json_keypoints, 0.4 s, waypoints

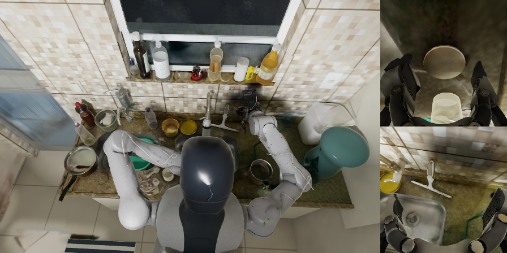R 557 -235 335, 81 13 -57, 16 -99 1, 121. L 245 71 19, -3 -11 -99, -97 26 0, 78. Camera -142 26 1286, 51 3 -86, 4 -100 0
{"right": {"points": [459.4, -250.1, 404.1, 545.2, -165.3, 334.9, 568.1, -304.0, 336.1]}, "left": {"points": [248.1, 84.4, 138.2, 197.1, 83.9, 18.9, 292.2, 58.8, 18.9]}}

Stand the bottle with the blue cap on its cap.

{"left": {"points": [248.1, 85.0, 160.7, 191.6, 85.7, 41.4, 298.0, 57.8, 41.6]}}
